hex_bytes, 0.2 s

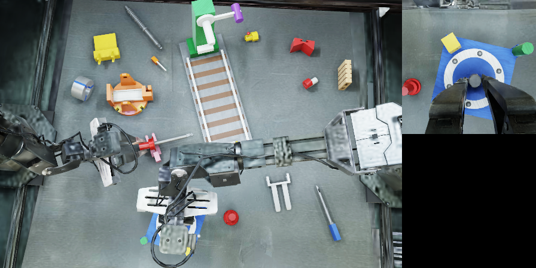R -47 845 22, -8 89 -46, -100 -5 6, 16. L -136 911 199, 83 50 25, -26 -6 96, 16. Camera 948, 1 97 25, 100 -1 0

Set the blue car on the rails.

7717F46DB7CC8038ABFFF84C7F98748128277F2FFF
